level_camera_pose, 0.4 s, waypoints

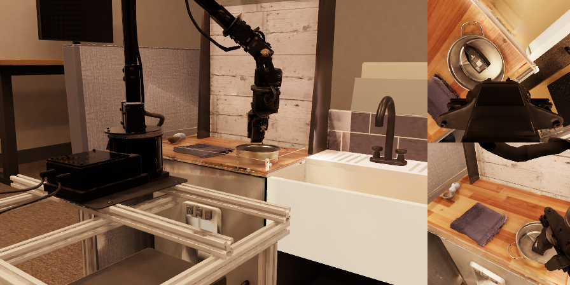R 84 140 844, -4 98 19, 13 20 -97, 19. Camera 203, 0 18 98, 100 0 0
R521535461496598519513520403019

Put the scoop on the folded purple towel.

R504532489498599516556515418024
